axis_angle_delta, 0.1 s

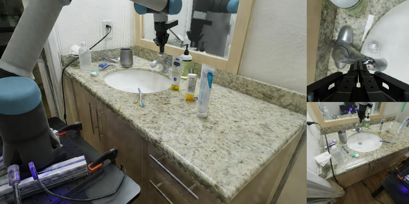R 768 154 143, 15 3 -99, -98 -11 -16, 1. Camera -92 -575 379, 66 60 -46, 68 -73 2

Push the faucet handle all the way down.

position: -0.3 -0.4 0.0; rotation: 0.21 -0.97 -0.08 0.1; gripper: 0.0
